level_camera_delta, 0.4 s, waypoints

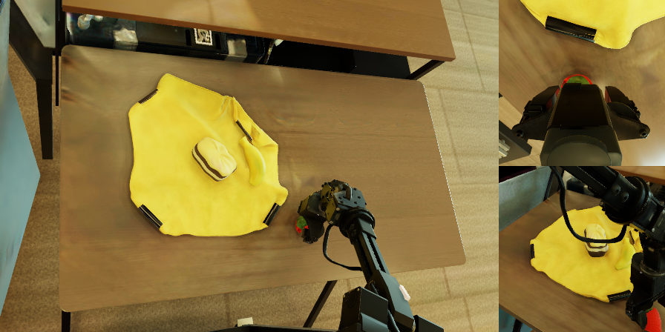R 406 688 158, 16 99 -3, 30 -2 95, 51. Camera 721, 37 88 31, 92 -39 0

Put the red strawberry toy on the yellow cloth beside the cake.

R500514498497500499460
